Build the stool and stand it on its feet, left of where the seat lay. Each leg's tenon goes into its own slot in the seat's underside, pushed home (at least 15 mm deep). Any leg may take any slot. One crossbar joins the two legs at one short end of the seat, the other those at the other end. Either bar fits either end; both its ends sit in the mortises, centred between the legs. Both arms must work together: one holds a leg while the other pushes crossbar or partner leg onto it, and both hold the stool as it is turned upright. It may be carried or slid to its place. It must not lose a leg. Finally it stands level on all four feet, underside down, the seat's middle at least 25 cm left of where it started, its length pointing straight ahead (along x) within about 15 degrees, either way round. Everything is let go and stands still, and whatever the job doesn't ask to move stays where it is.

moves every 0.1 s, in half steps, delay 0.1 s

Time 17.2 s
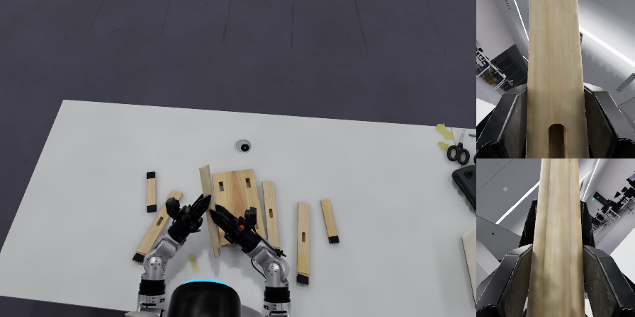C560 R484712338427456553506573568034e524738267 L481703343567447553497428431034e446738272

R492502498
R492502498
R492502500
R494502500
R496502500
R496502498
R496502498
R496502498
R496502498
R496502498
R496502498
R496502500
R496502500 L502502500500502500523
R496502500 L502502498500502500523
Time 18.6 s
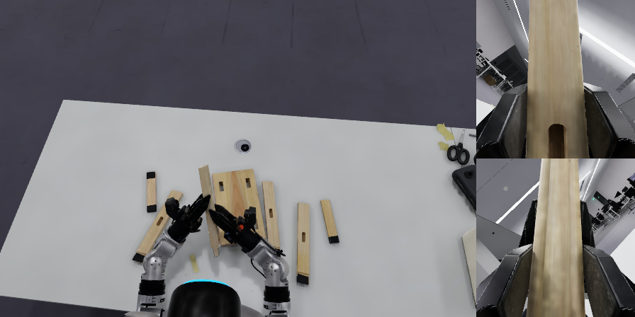C560 R484712338427456553506573568034e524737267 L481703343567447552497428431035e446738272

L500502500500500500520
R504494500 L494502506
R504494500 L492502506
R504494500 L492502506
R504494500 L492502506
R504494500 L478516495
R502494500 L461530482
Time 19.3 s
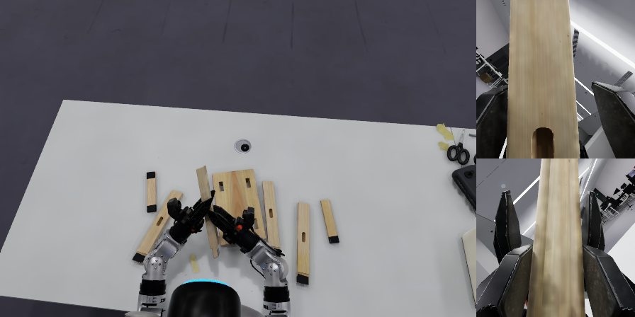C560 R483713338426458553506574567034e524737267 L482703342568446550495428430056e445738271

R502496500 L447542479496492506494
R502496500 L443542483495492512494
R502496500 L448540501489488525500
L451540515486484531500
L453540526484480537500
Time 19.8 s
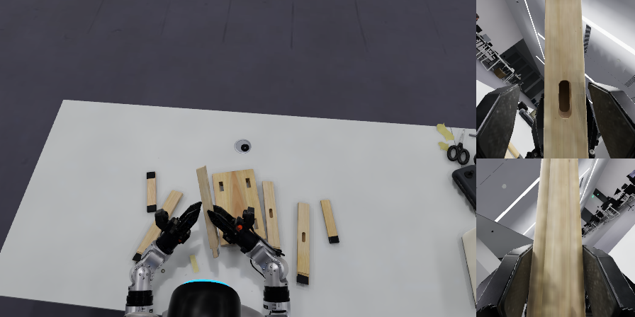C560 R483713338426458552506573568034e524737267 L473712339571456555505425434050e439737265

L452542533482478539500
R510508497500504492490 L450542535482478541500
R518520497499506484490 L450540535482478541500
R528536495499510474490 L450538535482478541500
R532546494498512468490 L448538535482478541500
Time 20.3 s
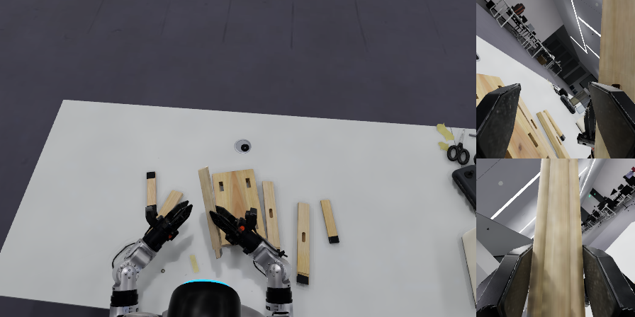C560 R485714337425461554511572568034e526738266 L465720344572485568534423446050e432734265

R536550492500514464490 L446540533482478541500
R536550494500514462490 L446540533482478541500
R536548494500512464490 L444540535482476541500
R534544496498512466490 L442542535484476543500
R526534497499510474490 L438544535482476543500
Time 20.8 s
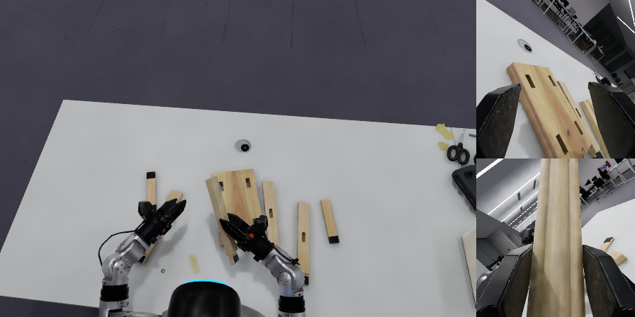C560 R493723335422479559534566567034e532737262 L457727349564514576561431462050e427731269

R520526499499508482490 L438544535482476543500
R514518501499506490490 L440544535480476543500
R512514501498504494490 L440544533482476543500
R508508502 L438544533482476545500
R508508502 L436544531482476545500
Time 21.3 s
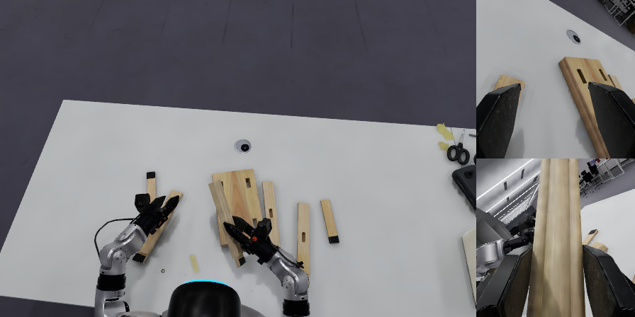C560 R495726335423486562542563566034e535737260 L449735356546541579583448478050e425728275

R506508502 L434542532482474545500
R506508502 L434542532480474545500
R506508502 L434540532482476543500
R506508502 L437536527484478539500
R506508502 L445528519488480531500
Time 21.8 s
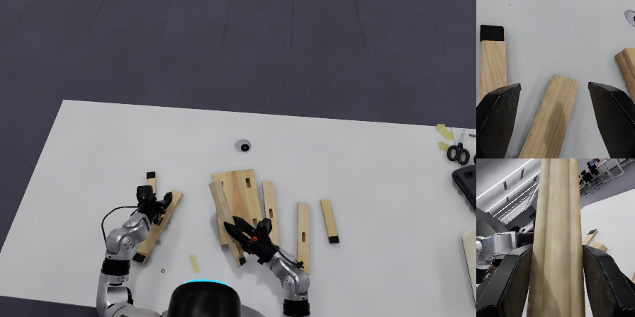C560 R496726335423487562542563566034e535737260 L442743362521561576596474494050e425725283

R506508502 L451520517491482526500
R504506500 L457516516493484522500
R502504500 L459512516495486520500
L461508514495488518500
L463504514497488516500
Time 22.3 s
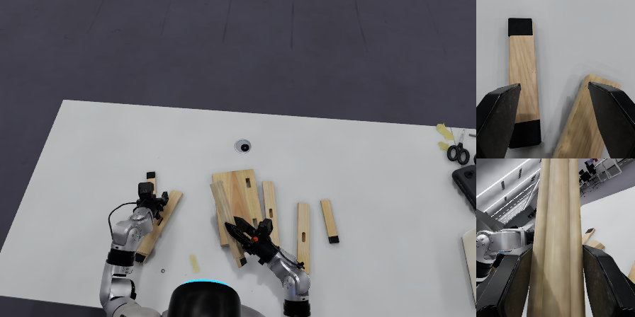C560 R496727335423488563543563565034e535737259 L437748364506569572599489502050e427723287

L465504514497488516500
L467504514499488516500
L469502512499488514500
L470496510500490508500
L474490509502492506500
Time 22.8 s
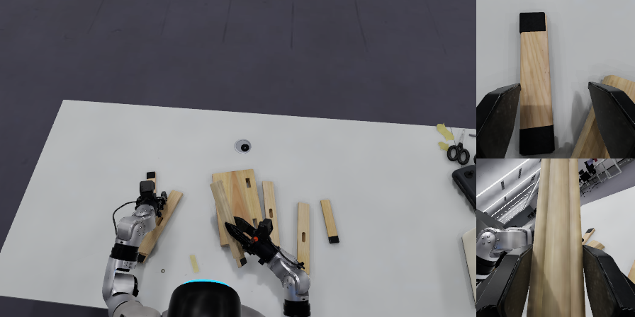C560 R496726335423488563543563565034e535737259 L435751365498572569600498506050e428722290

L476488507504492504500
L476488507504492504500
L476488507504492504500
L478488507504494504500
L478488507504494504500
L478488507504494504500
L476488507504494504500
L476488507504494504500
L480488507504494502500
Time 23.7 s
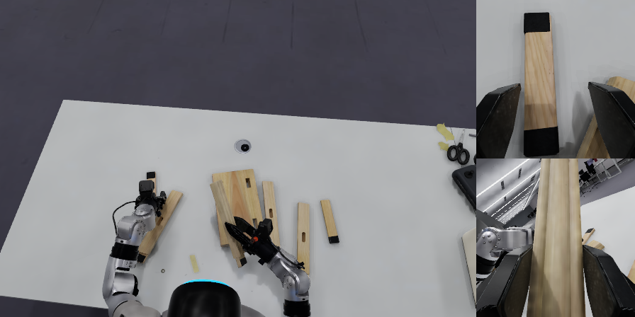C560 R496726335423488563543563565034e535737259 L434751366496572569600499506050e428722290

L482490507504494502500
L482490507504494502500
L484490507504494502500
L484490505504494502500
L484490505504494502500
L484490505504494502500
L486490505502494500500
L486490505
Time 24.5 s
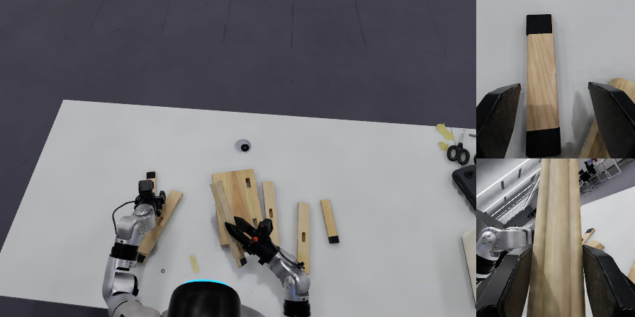C560 R496726335423488563543563565034e535737259 L433750366495572569600500507050e428722290

L486492505
L488492505
L488492507
L490492507
L490492505
L488492505
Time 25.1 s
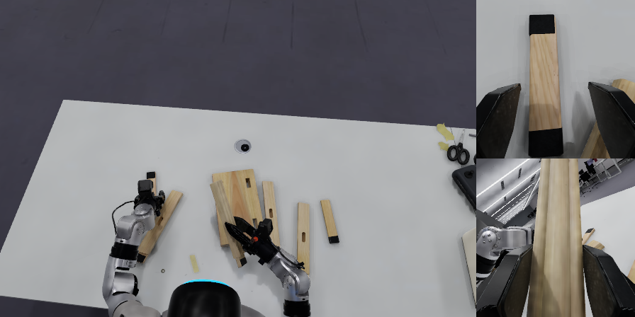C560 R496726335423488563543563565034e535737259 L433750366495572569600500508050e428722290

L490492505
L488492505
L483498519506494502500
L478506533506494502500
L476506529506492502500
L475510527504494502500
L479508525504494502500
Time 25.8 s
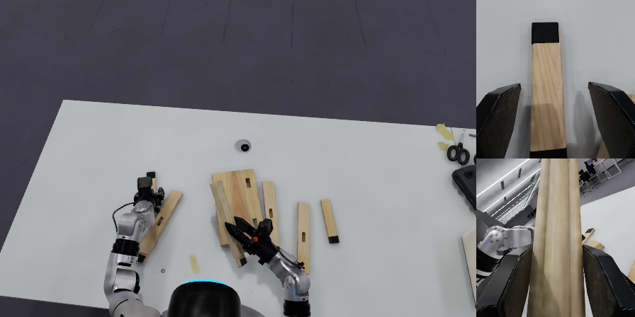C560 R496726335423488563543563565034e535737259 L432752369494571570600499509050e429721292

L479508527504494504500
L481506521502494504500
L483504519502496502500
L485504517
L487504517
